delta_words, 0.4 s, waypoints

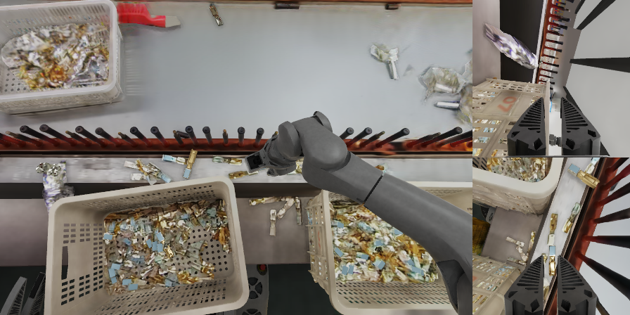R 114 772 188, -5 100 7, -34 -8 94, 34. L -522 724 -139, 20 -8 98, -20 -98 -4, 43. Camera 1004, 2 96 27, 100 -2 0

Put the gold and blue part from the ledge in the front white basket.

R left 19 down 21 away 3 tipnear 1 tipright 1 close 1 L right 0 close 1
